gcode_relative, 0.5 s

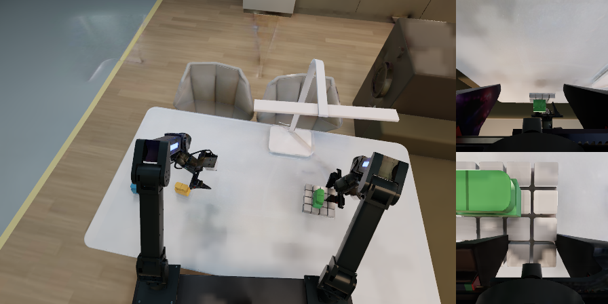R 385 -353 83, 4 33 -94, 99 -15 -1, 56. L 381 133 173, -12 -67 -73, 99 -16 -1, 83. Camera -121 33 1109, 56 4 -83, 6 -100 0

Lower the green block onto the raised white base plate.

T1 G91 G1 X-1.4 Y-45.3 Z-27.1 A0.1 B-0.1 C0.1 S15.7
T2 G91 G1 X0.0 Y0.0 Z0.0 A0.0 B0.0 C0.0 S84.0
